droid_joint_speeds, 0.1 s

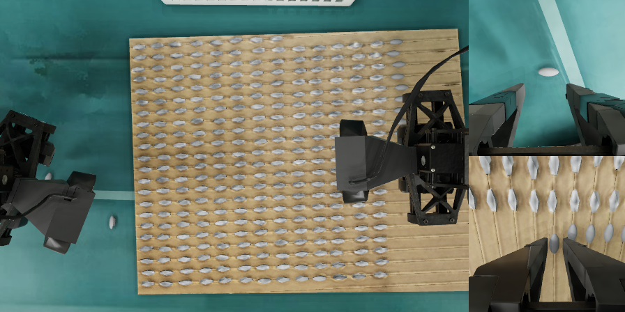R joints -3 -2 44 -5 46 -3, 30 -195 33, 7 2 -100, 100 5 7, 6. L joints -1 -20 62 0 48 20, -3 289 43, 0 -1 -100, -93 35 0, 29. Camera -5 10 686, 5 3 -100, 1 -100 -3

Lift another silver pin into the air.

[0.00, -0.01, -0.01, 0.00, 0.02, 0.00, 0.95, 0.02, 0.05, 0.08, -0.01, -0.14, 0.09, 0.49]
